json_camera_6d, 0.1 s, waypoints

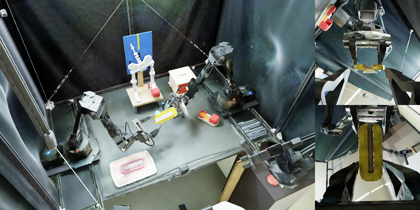R 64 44 1265, -58 47 -67, 50 85 17, 52. L -6 86 1278, 80 -55 23, -52 -84 -16, 59. Camera 1153, 0 -68 -73
{"right": {"position": [0.064, 0.044, 1.265], "rotation": [-0.648, 0.233, 0.725, 0.496, 0.852, 0.169], "gripper": 0.052}, "left": {"position": [-0.006, 0.086, 1.278], "rotation": [-0.283, -0.006, 0.959, -0.524, -0.837, -0.160], "gripper": 0.059}}

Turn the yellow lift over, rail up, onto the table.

{"right": {"position": [0.064, 0.044, 1.265], "rotation": [-0.650, 0.234, 0.723, 0.493, 0.854, 0.166], "gripper": 0.038}, "left": {"position": [-0.016, 0.091, 1.293], "rotation": [-0.326, -0.009, 0.945, -0.502, -0.846, -0.181], "gripper": 0.059}}
